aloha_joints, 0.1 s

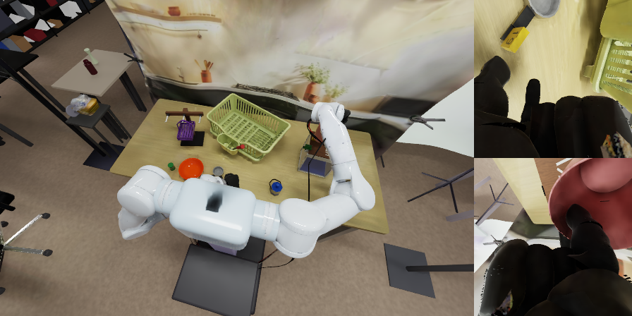R joints -33 -42 48 -89 -66 33 75, 573 -391 328, 20 17 -96, -64 77 0, 2, tips 24 -137 200, 15 -153 183, -4 -126 111, 10 -126 101, 20 -115 89. L joints 109 -62 -48 -132 133 -38 -33, 250 54 85, 9 29 -95, 62 -76 -18, 33, tips 5 135 199, 14 173 190, -1 135 104, 16 126 89, 28 121 85. Camera -138 -92 1042, 50 12 -86, 24 -97 0
[1.905, -1.078, -0.831, -2.299, 2.322, -0.662, -0.575, 0.35, 0.005, 0.135, 0.199, 0.014, 0.173, 0.190, -0.001, 0.135, 0.104, 0.016, 0.126, 0.089, 0.028, 0.121, 0.085, -0.580, -0.738, 0.837, -1.558, -1.149, 0.575, 1.316, 0.02, 0.024, -0.137, 0.200, 0.015, -0.153, 0.183, -0.004, -0.126, 0.111, 0.010, -0.126, 0.101, 0.020, -0.115, 0.089]

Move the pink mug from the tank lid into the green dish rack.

[1.905, -1.078, -0.831, -2.299, 2.322, -0.662, -0.575, 0.34, 0.005, 0.135, 0.199, 0.014, 0.173, 0.190, -0.001, 0.135, 0.104, 0.016, 0.126, 0.089, 0.028, 0.121, 0.085, -0.544, -0.771, 0.824, -1.559, -1.151, 0.553, 1.336, 0.00, 0.024, -0.137, 0.200, 0.015, -0.153, 0.183, -0.004, -0.126, 0.111, 0.010, -0.126, 0.101, 0.020, -0.115, 0.089]
